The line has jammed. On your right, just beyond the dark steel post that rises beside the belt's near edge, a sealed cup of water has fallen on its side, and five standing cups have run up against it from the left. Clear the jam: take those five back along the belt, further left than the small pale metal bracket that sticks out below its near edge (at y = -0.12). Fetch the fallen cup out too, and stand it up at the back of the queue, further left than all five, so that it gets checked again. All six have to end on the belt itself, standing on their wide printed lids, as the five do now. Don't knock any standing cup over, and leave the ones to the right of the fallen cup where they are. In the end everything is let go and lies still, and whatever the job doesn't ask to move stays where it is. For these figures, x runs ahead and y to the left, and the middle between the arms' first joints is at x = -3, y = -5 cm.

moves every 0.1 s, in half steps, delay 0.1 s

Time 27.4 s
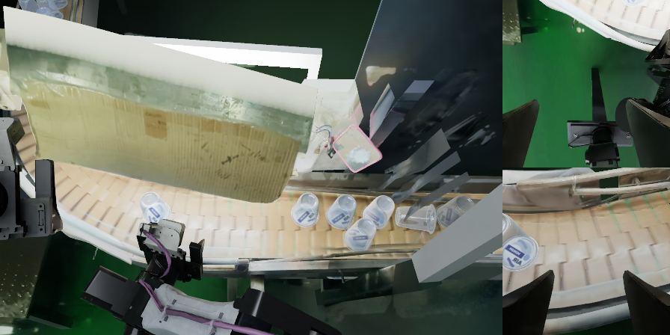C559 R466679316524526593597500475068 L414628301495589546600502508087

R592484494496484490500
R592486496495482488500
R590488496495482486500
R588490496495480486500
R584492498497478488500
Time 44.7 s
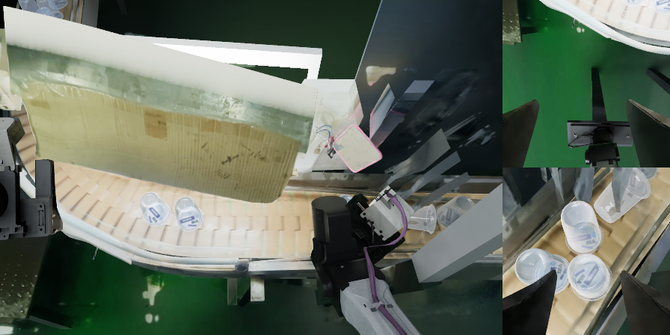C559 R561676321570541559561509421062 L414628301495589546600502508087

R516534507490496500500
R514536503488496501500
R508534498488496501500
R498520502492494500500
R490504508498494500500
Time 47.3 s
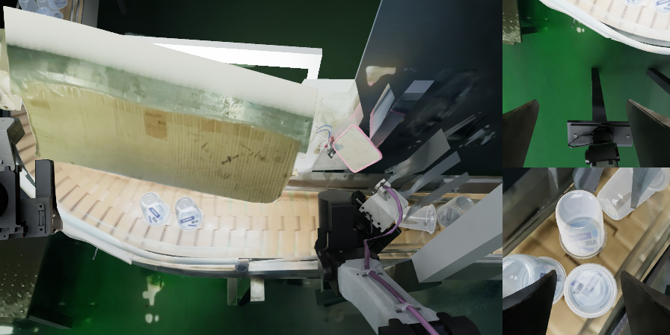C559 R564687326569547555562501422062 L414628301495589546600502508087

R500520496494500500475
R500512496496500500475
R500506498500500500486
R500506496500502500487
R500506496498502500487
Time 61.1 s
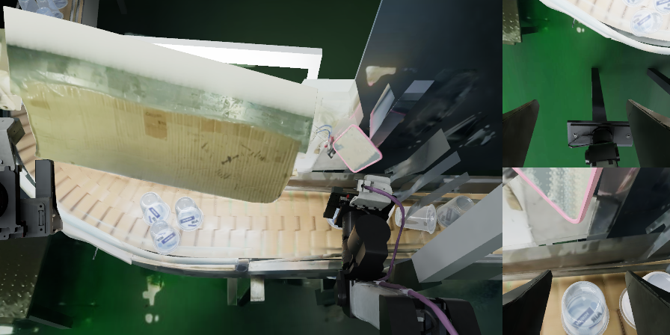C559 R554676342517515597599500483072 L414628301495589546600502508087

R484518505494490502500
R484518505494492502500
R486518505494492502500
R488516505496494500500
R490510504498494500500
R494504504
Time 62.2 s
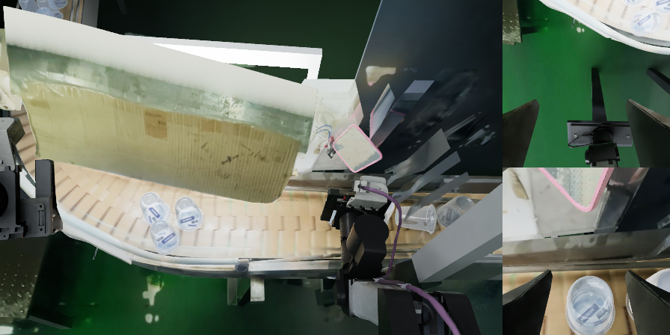C559 R552679342513517598599501487072 L414628301495589546600502508087

R502498502
R502496502
R502496502
R502496502
hold
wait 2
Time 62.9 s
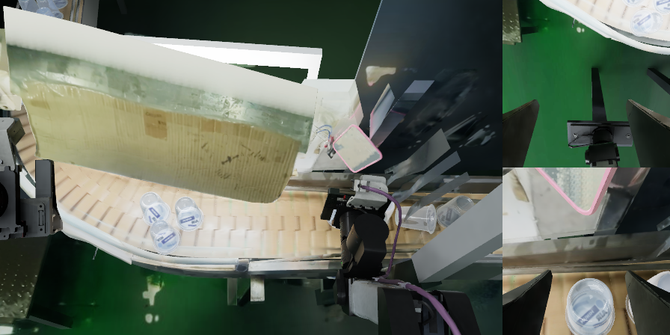C559 R552678343513517598599500487072 L414628301495589546600502508087

R502522500494500500500
R502544498488500503500
R502560496484500503500
R504562494484500501500
R504546496488500501500
R502534496492500500500
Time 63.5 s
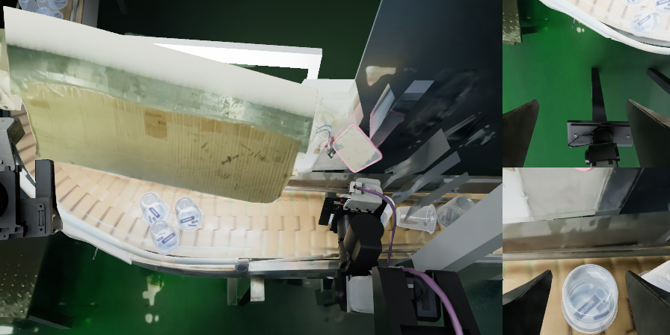C559 R552688342513525596599500487072 L414628301495589546600502508087

R502516498496500502465
R504508498498502502465
R502504498498500502481
R502504498498500502487
R502504498498500502487
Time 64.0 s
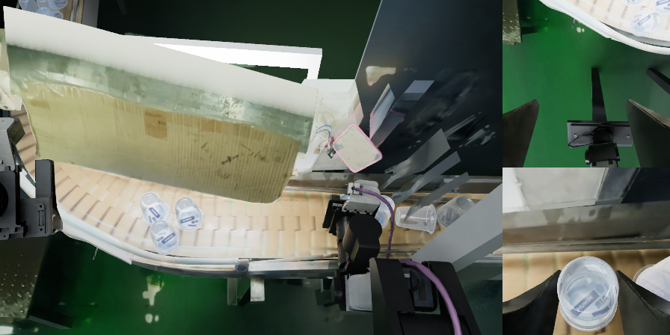C559 R552690342513527595599499487051 L414628301495589546600502508087

R502504498498500502487
R500480498504500500490
R500456498508500500490
R485448485508500500490
R473442475510500500490
R456448456508500500490
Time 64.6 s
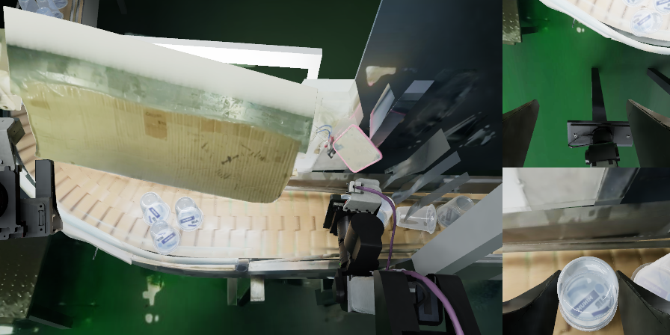C559 R551687341512528595599499488051 L414628301495589546600502508087

R445466440
R449476438500504502490
R451478440500508502490
R451476440502510502490
R453476446506512502490
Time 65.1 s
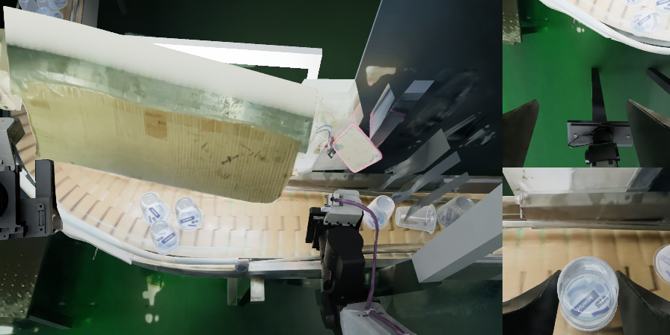C559 R538683330507531595600497493051 L414628301495589546600502508087

R458480448506514504490
R455486446506516502490
R464488450506516504490
R472486459508516504490
R478484465508518504490
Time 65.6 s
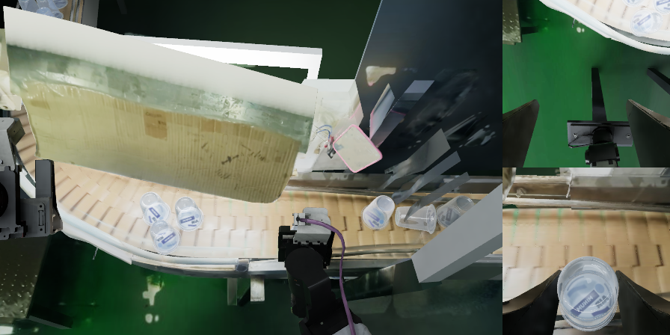C559 R524680320506532595600496495051 L414628301495589546600502508087

R471488481508516504490
R468486501510516506490
R455480526510516508490
R442472541512514509490
R432468549515512511490
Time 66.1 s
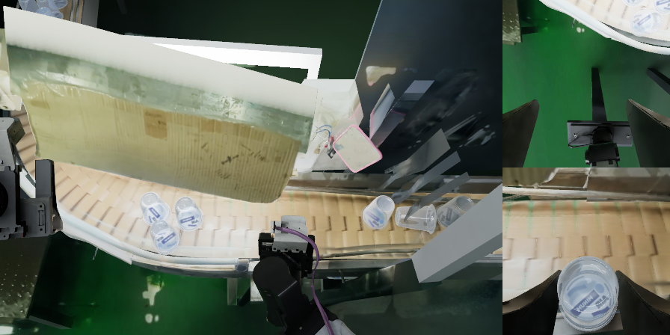C559 R514682319509532594600494493051 L414628301495589546600502508087

R430476545513510511490
R430488541510510508490
R432492537508508508490
R430496537508508506490
R430498537508508506490
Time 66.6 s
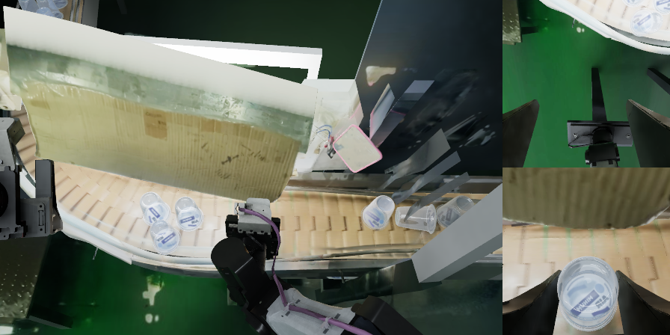C559 R499682328509529595600497492051 L414628301495589546600502508087

R430500537508508506490
R457494524506508506490
R465496518506508506490
R469500517506508506490
R463506516506508504490
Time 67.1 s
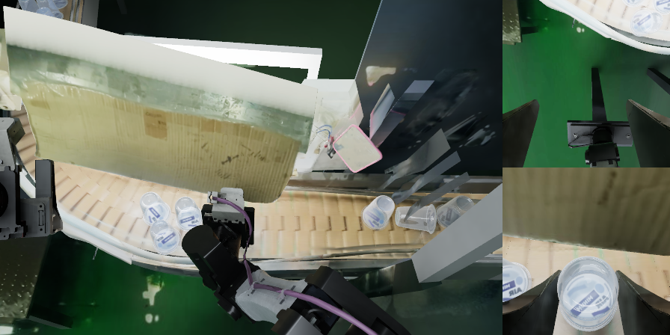C559 R487684334509529595600497491051 L414628301495589546600502508087

R474504509506506504490
R482502507506508506490
R488502507508508506490
R486502507508506506490
R488502503506506504490
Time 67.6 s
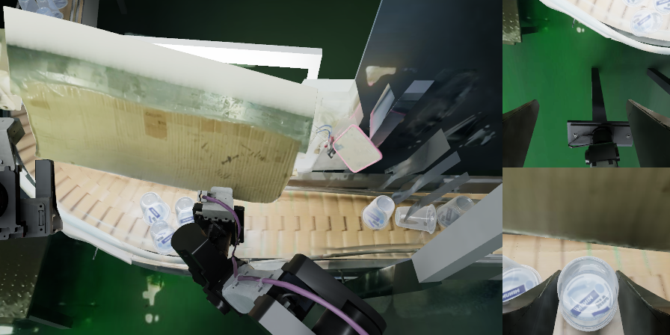C559 R483688336510528595600498490051 L414628301495589546600502508087

R498498500504506502490
R504494498504508502490
R512494497504508502490
R514494495504508502490
R512494495504508500490
R512494495504508500490
R512494495504508502490
R512494495504506502490
R510494496504506502490
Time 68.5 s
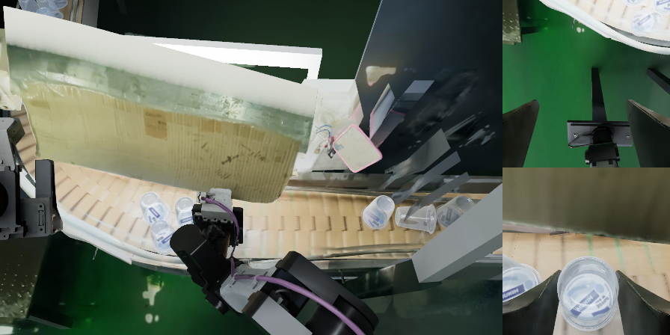C559 R483690336511528595599497490051 L414628301495589546600502508087

R510496496502506500490
R508498496
R504498496
R502498496
R500498496
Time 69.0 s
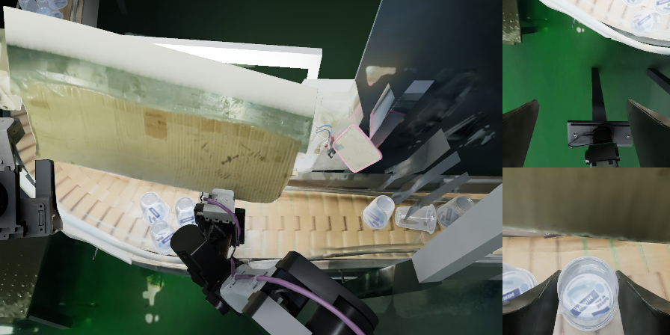C559 R484689336514527595599498486051 L414628301495589546600502508087

R498498498
R496496498
R496494500
R498494500
R498494502
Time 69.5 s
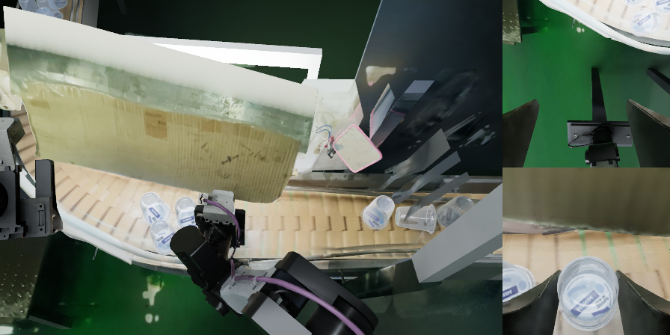C559 R484690336514528595599497486051 L414628301495589546600502508087

R498494502
R498494502
R498494502
R498494502
R498496502
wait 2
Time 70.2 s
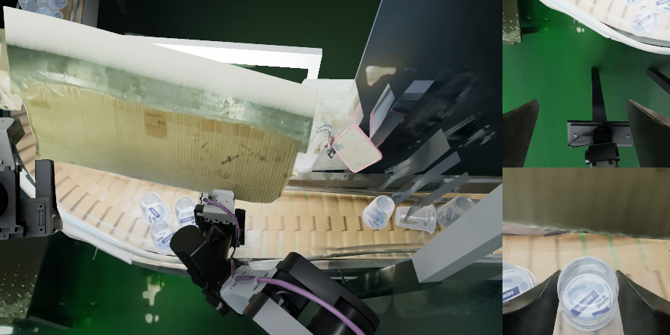C559 R484689336514527595599497486051 L414628301495589546600502508087

hold
R498500500500500502522
R498500500500500502522
R498500500500500500516
R500504500
R500506500
